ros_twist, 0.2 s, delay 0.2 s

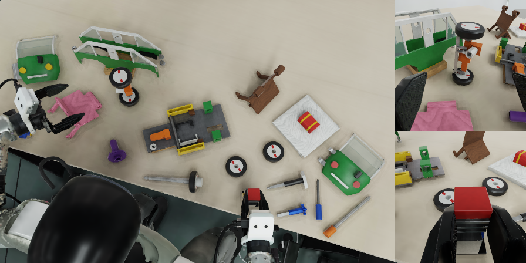R 212 -197 70, 90 35 -27, 36 -93 0, 26. L 256 255 125, 78 -60 -16, -59 -80 9, 82. Camera 55 -128 928, 28 11 -95, 36 -93 0

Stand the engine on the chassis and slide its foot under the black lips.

right_twist: {linear: {x: 0.005, y: 0.010, z: 0.002}, angular: {x: 0.03, y: 0.01, z: 0.02}}
right_gripper: {position: 0.000}
left_twist: {linear: {x: 0.000, y: 0.000, z: 0.000}, angular: {x: 0.00, y: 0.00, z: 0.00}}
left_gripper: {position: 0.082}
